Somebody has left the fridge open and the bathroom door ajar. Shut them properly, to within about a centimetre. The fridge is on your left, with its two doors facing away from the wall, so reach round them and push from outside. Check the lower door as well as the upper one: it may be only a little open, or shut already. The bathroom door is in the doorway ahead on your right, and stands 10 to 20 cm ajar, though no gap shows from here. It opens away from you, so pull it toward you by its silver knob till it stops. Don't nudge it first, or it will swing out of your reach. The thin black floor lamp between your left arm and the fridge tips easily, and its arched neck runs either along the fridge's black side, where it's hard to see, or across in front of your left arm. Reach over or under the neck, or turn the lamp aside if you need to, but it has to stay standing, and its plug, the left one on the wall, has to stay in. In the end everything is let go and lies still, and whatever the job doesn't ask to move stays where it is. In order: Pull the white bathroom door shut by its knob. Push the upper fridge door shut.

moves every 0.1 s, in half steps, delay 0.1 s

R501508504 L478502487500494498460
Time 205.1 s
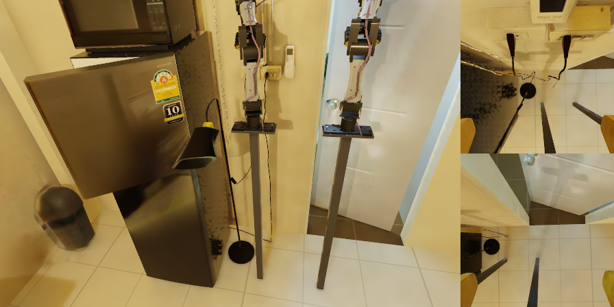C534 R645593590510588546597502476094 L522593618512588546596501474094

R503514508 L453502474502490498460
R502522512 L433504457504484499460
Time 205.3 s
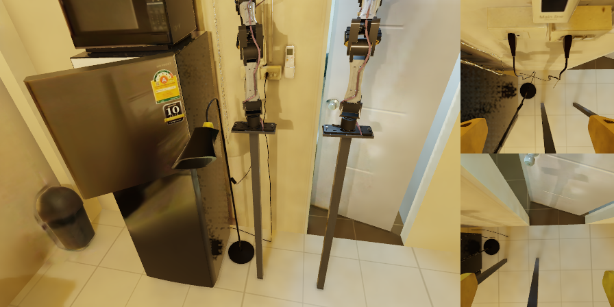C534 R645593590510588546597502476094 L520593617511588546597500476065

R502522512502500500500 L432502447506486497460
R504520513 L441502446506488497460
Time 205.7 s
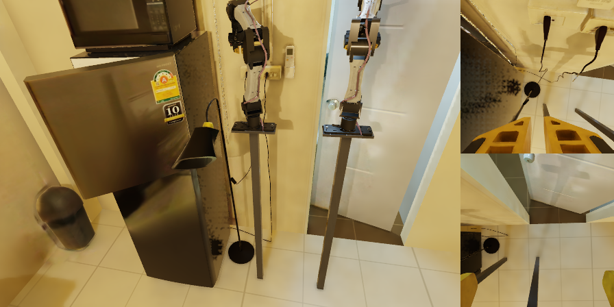C534 R646598592509589545597502476094 L506594610503586550600502491005

R504518517506500499500 L449514443505490495500
R503512510506500499500 L473510460504496497500
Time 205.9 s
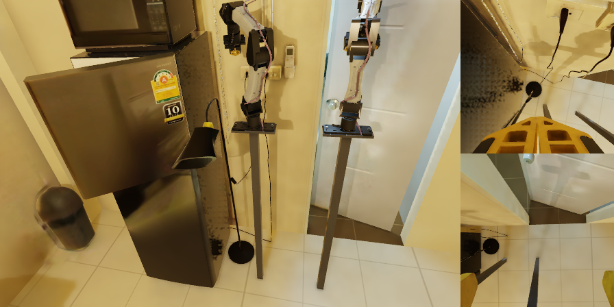C534 R646600593509589545597502476094 L500595605500586551600501498000

R500510512508500497500 L475510458506496497500
R500514514508500497500 L472514454506494497500
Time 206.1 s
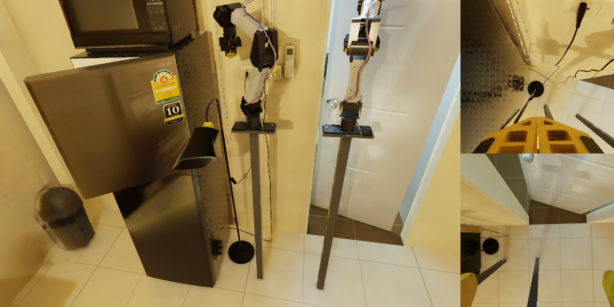C534 R647602594510589545597502476094 L495595602497585552600502502000

R500520516508500499500 L455514442508486497500
R500512516506500499500 L475510458508494497500
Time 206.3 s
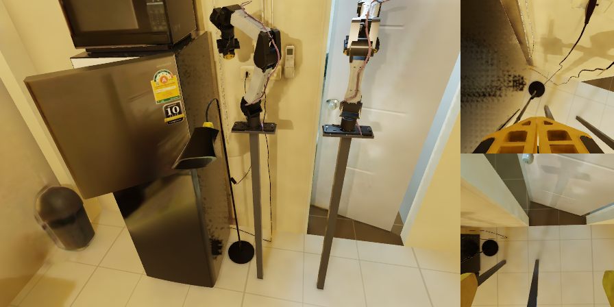C534 R647604595510588546597502476094 L491596598494585553600502509000

R500514518508498499500 L481510461508496499500
R499518522508498499500 L477514457510492499500
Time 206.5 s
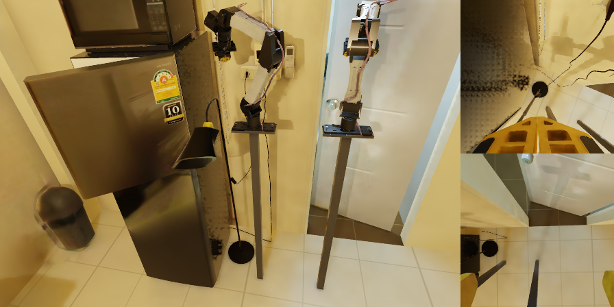C534 R648606596510588547597502476094 L486597593490584553599503515000

R499530524508498499500 L465518443512484500500
R497518520508498499500 L479512461510492499500
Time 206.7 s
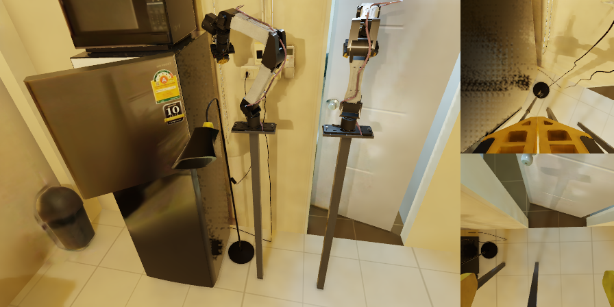C534 R648609597510588547597502476094 L482599589486583554598503521000

R499518526510498497500 L482510465512496500500
R498522530512498498500 L481510463514494502500
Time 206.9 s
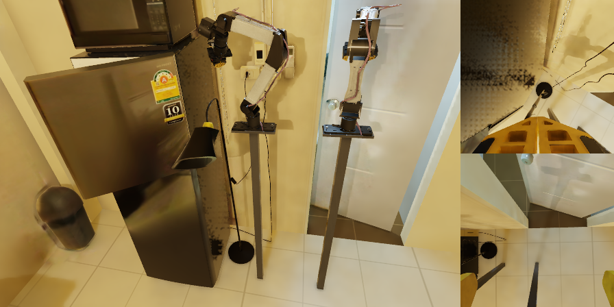C534 R648611598510587547597501476094 L479600584482582554596503528000

R500532534512498498500 L469516445516484500500
R501538536512498500500 L471516442516484502500
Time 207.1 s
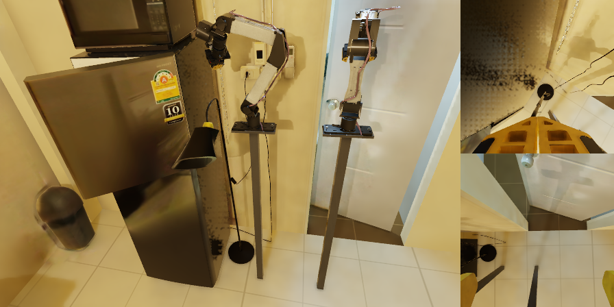C534 R648614600510587549597501477094 L475601579478581554594503534000

R503538541512498498500 L473514444517486506500
R502540543512498500500 L476514449519486507500
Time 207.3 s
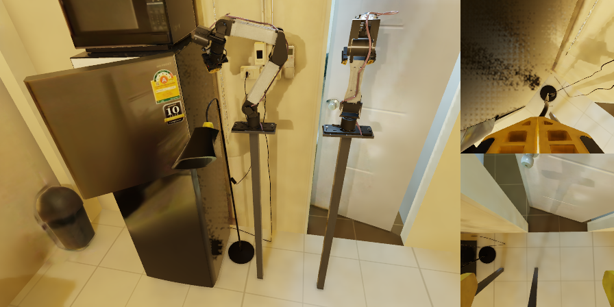C534 R649618601511586550597501477094 L471603572472580553590504543000

R502548547512498500500 L476514449521488507500
R504552549512498500500 L475512446521486507500
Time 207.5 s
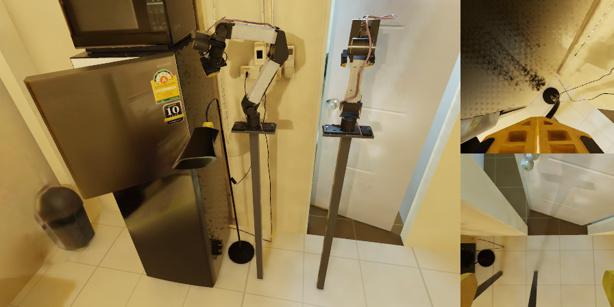C534 R649622604511585551597501478094 L468605566466578552586504550000

R503552551512498500500 L473510446523486509500
R505552553512498500500 L477512445523486509500
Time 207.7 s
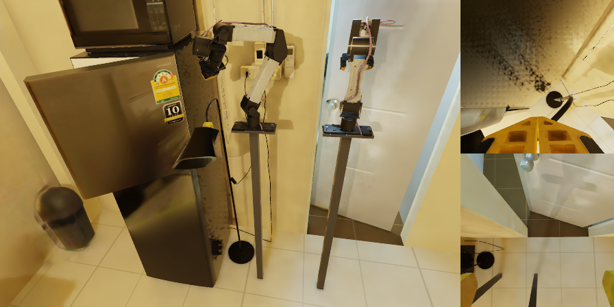C534 R650627606511585552597501478094 L466606559460576551582504557000

R505552555514498500500 L477510443525486509500
R503554555514498500500 L476508440525486511500
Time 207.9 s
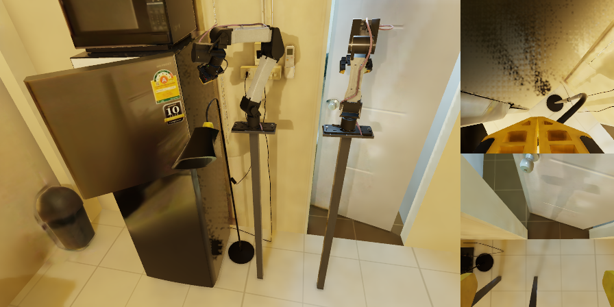C534 R651632609511584553598501478094 L463608552457574551577502563000

R500534542514498500500 L484500470521494513500
R500532544514496500500 L486498470521494513500
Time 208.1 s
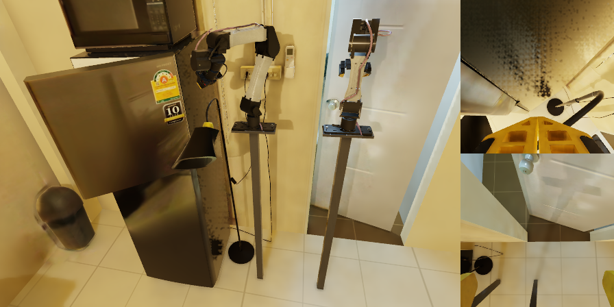C534 R651638612511583554598501478094 L461610545452572550573501568000

R502536549516496500500 L485498460523490511500
R501552555514496500500 L480502439527482510500
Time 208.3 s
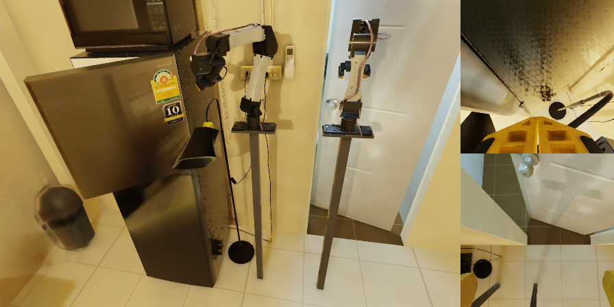C534 R652640614512582556598501478094 L460610542449570551571501570000

R497542542510496501500 L485498462523488509500
R496538544512496500500 L481492463523490511500
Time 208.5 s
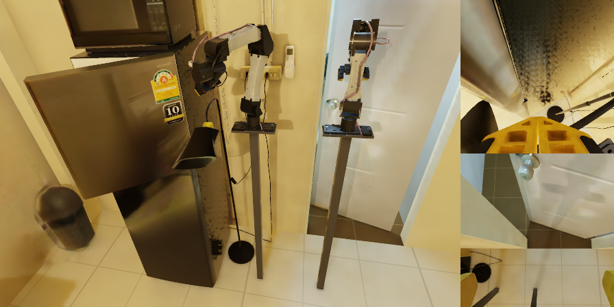C534 R652646617511581557598501479094 L458612535446568551566497575000

R499536550516496500500 L475486456524488513500
R501550555516496500500 L468490437529484512500
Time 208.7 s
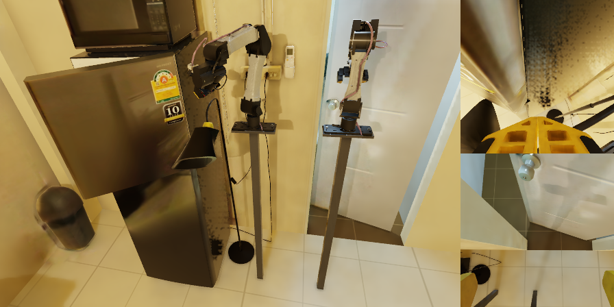C534 R653648619511581558598501479094 L458613533445566551565496576000

R499562554514496502500 L458492434531482510500
R499558554514496500500 L450490439529484510500
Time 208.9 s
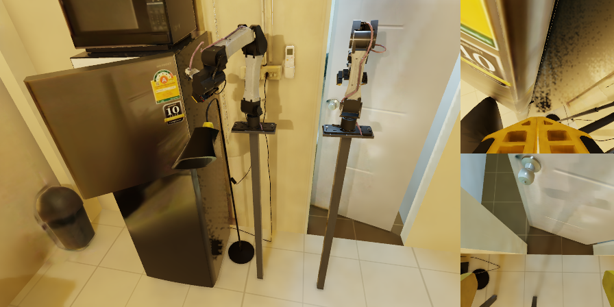C534 R654654623511579560598501480094 L455615525441563552560490580000

R498552558516496500500 L443486440531484510500
R496530546514496500500 L457482460525488509500
